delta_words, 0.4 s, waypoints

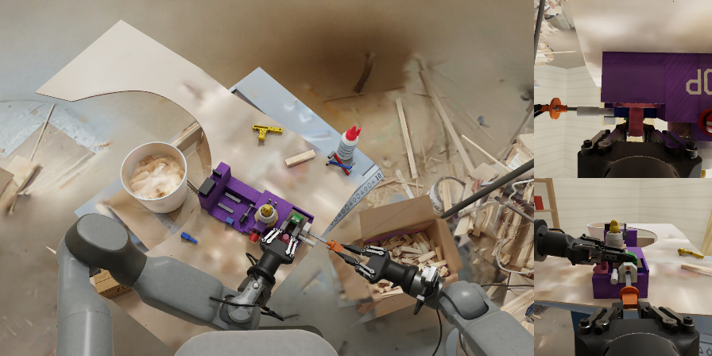R 198 1063 318, -81 32 48, 51 -1 86, 22. L 83 1039 389, 49 19 85, -87 -1 50, 22. Camera 1113, 1 90 44, 100 -1 0

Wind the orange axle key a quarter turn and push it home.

R left 8 up 2 away 5 tipaway 0 close 22 L right 0 tipaway 0 close 22
